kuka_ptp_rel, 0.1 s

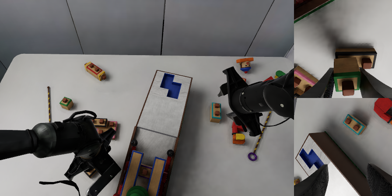R joints 26 72 -50 -11 45 98, 285 -205 197, 48 9 -87, -80 -37 -48, 50. L joints -48 91 -38 14 40 70, 187 159 53, 16 11 -98, -78 62 -6, 31. Camera -35 5 665, 58 1 -81, 1 -100 0

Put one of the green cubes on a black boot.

R: GRIP(49.4)
L: PTP_REL {A1 -0.64, A2 0.76, A3 -0.65, A4 0.64, A5 1.18, A6 -1.10}
L: GRIP(17.6)
